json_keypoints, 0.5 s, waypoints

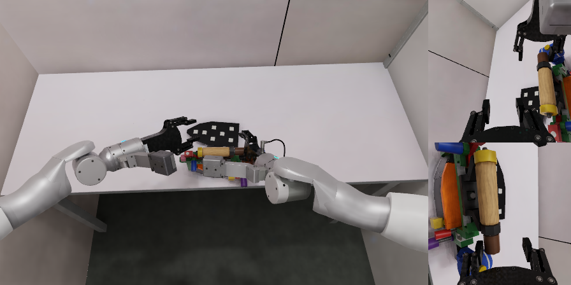R 513 -78 154, 68 27 -68, 70 1 71, 58. L 523 54 225, 50 -82 -27, -66 -16 -73, 39. Camera 147 -7 867, 47 1 -88, 0 -100 -1
{"right": {"points": [430.4, -109.6, 235.6, 485.2, -78.2, 126.3, 540.0, -77.4, 182.0]}, "left": {"points": [463.2, 152.7, 257.1, 503.7, 49.0, 203.4, 542.7, 58.7, 246.8]}}

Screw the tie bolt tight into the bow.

{"right": {"points": [385.3, -109.8, 151.8, 496.6, -76.1, 102.8, 503.5, -76.3, 180.6]}, "left": {"points": [463.3, 152.8, 257.2, 503.4, 49.0, 203.1, 543.2, 58.8, 247.3]}}
